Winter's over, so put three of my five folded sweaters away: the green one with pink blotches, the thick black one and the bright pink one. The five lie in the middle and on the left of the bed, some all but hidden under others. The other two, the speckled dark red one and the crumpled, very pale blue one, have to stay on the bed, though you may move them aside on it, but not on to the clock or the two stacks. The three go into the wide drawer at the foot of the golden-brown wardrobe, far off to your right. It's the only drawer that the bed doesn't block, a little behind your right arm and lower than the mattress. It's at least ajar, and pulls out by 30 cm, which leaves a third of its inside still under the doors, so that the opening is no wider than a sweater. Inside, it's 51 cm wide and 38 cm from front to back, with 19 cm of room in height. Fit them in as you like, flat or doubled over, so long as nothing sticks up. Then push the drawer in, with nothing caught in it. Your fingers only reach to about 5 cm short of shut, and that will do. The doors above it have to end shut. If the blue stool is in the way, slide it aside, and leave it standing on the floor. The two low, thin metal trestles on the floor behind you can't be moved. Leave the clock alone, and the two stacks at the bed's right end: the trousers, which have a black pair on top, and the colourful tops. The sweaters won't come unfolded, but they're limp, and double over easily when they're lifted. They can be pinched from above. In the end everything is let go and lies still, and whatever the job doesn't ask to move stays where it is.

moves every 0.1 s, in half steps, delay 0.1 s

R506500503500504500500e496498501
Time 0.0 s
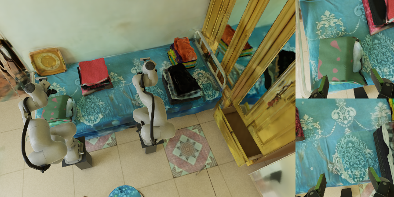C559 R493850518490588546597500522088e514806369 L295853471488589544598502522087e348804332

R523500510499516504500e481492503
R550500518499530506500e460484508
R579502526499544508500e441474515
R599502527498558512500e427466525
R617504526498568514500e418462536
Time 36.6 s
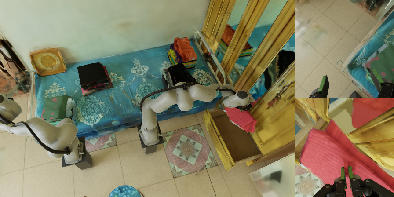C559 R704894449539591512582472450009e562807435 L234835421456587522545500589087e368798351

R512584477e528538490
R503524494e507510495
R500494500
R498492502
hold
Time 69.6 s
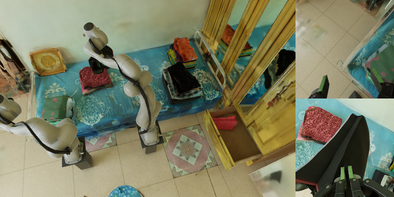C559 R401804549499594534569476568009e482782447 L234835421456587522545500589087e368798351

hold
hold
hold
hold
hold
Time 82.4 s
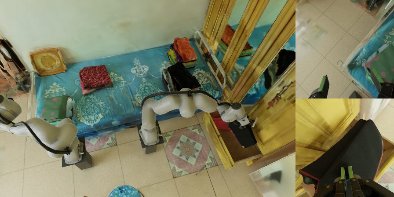C559 R709907420551586490455516412009e567813427 L234835421456587522545500589087e368798351

hold
hold
hold
hold
hold
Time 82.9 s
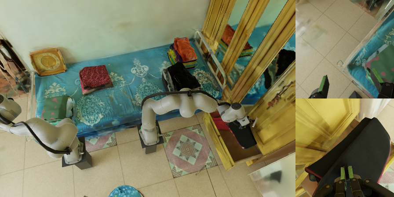C559 R709907420551586490455516412009e567813427 L234835421456587522545500589087e368798351

hold
hold
hold
hold
hold
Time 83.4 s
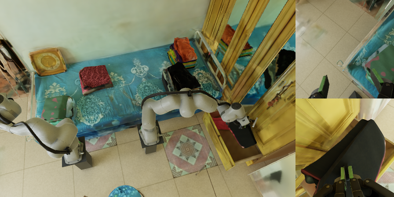C559 R709907420551586490455516412009e567813427 L234835421456587522545500589087e368798351

hold
hold
hold
hold
hold
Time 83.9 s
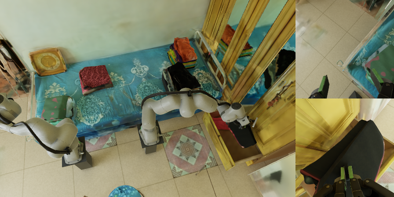C559 R709907420551586490455516412009e567813427 L234835421456587522545500589087e368798351

hold
hold
hold
hold
hold
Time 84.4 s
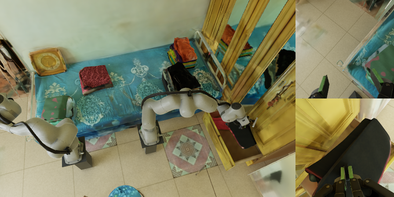C559 R709907420551586490455516412009e567813427 L234835421456587522545500589087e368798351

hold
hold
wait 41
R502530500501500496492
R502560500
R504582501501500492492
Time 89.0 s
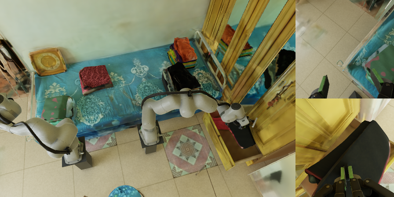C559 R709910420551585490455517412009e568814427 L234835421456587522545500589087e368798351

R504548501
R504536501501500494492
R500550500501500496492
R502576500501500494492
R504554501
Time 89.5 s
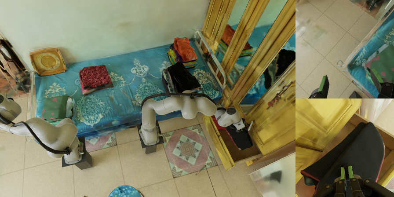C559 R709929420555583491456520412009e573823427 L234835421456587522545500589087e368798351

R506538501501500494492
R506544501501500492492
R502576500503500490492
R504556503503500492492
R508540501501500492492
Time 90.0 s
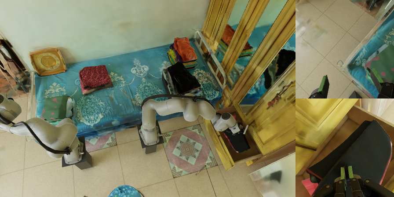C559 R710942420559580493457524413009e577833427 L234835421456587522545500589087e368798351

R508544501501500492492
R506576501503500490492
R504556501503500492492
R520536501504502488492
R531538507504502486492
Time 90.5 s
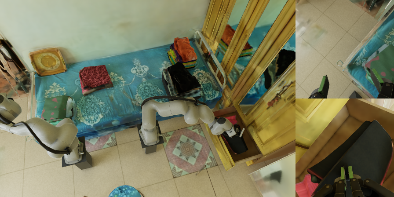C559 R711955420564576494459528413009e581846427 L234835421456587522545500589087e368798351

R525550510504500488492
R533538509504502488492
R549504510504504486492
R557506513504504486492
R541524512503502490492
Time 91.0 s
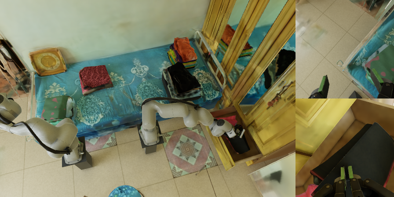C559 R720962423572569496461536415009e582862428 L234835421456587522545500589087e368798351

R532516505501502492492
R517520496
R509526497500502498492
R503528496
R501522494
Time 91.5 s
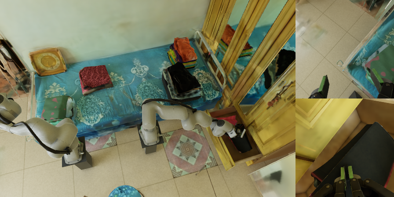C559 R726966425576565496462539416009e580877428 L234835421456587522545500589087e368798351

R499518494
R497522491
R495528491
R493532491
R489530490
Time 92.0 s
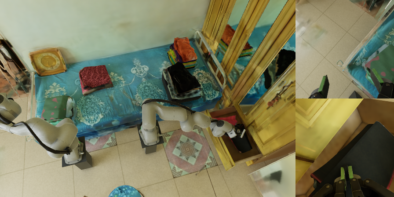C559 R728967426577563496463540416009e578884428 L234835421456587522545500589087e368798351

R487530490501502506492
R485530490501502506492
R485530490499502506492
R485530490499502506492
R485530490499502506492
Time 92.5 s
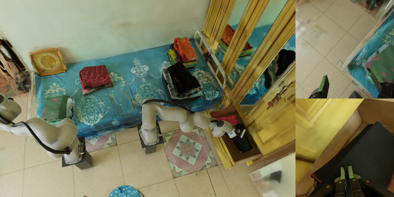C559 R728967426578563496464540416009e578886428 L234835421456587522545500589087e368798351

R485530490499502506492
R485530490499502506492
R485530490499502506492
R485530490501500506492
R485530490501500506492
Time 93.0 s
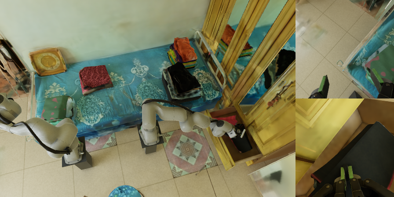C559 R728967426578563496463540416009e578886428 L234835421456587522545500589087e368798351

R485530490499502506492
R485530490499502506492
R485530490499502506492
R486530488499502506492
R485530490499502506492
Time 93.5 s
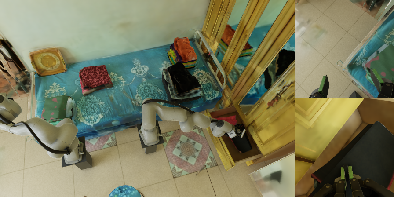C559 R728967426578563497464541416009e578886428 L234835421456587522545500589087e368798351

R485530490499502506492
R485530490499502506524
R485530490499502506524
R485530490499502506523
R486526496501500506514
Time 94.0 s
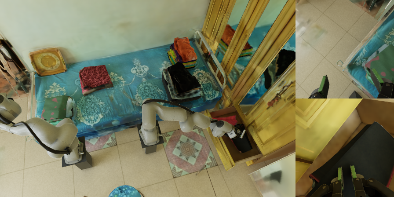C559 R727968424577563495463540416029e578886427 L234835421456587522545500589087e368798351

R490522502
R489520504
R489520504
R491520505
R491518505
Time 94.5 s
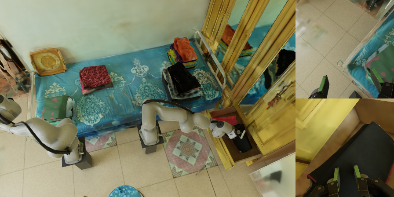C559 R727968424577564496463540416034e578882428 L234835421456587522545500589087e368798351

R491518505
R491518505
R491518505
R491518505
R491518505
R491518505
R491518505
R491518505
R491518505
R491518505
R491518505
R491518505
R491518505
R491518505
R491518505
R491518505
R456488507
R420458508
R394424520499496508500e528268539
R386398521497492510500e507268533
R385392527494488513500e484284522
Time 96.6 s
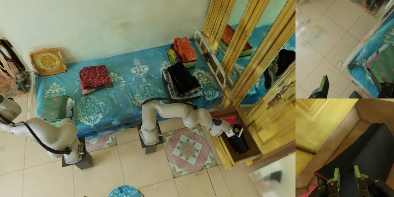C559 R717959427575566497464538415034e580859431 L234835421456587522545500589087e368798351

R387394539493484517500e466304513
R396400545493482519507e453330505
R415412540493484517507
R428428532494484513507
R427428537494484513500
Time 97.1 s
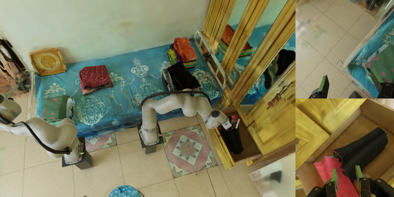C559 R695934436566575502472527408041e570819432 L234835421456587522545500589087e368798351

R426420537494484515500
R426418535493484517500
R428422535494484515505
R428422533494484515505
R428420535494484515506
